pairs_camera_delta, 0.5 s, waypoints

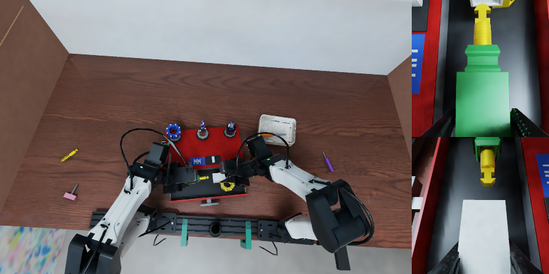R 64 153 862, -79 33 52, -11 -91 41, 30. L -76 160 848, 54 26 80, 11 92 -37, 30. Camera 931, 1 -38 -92

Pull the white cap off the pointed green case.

R: position x=-2 y=-9 z=-8 rotation rx=+2.3 ry=-2.6 rz=+0.6 grip=-30 | L: position x=+0 y=+0 z=+0 rotation rx=+0.0 ry=-0.1 rz=-0.3 grip=-30
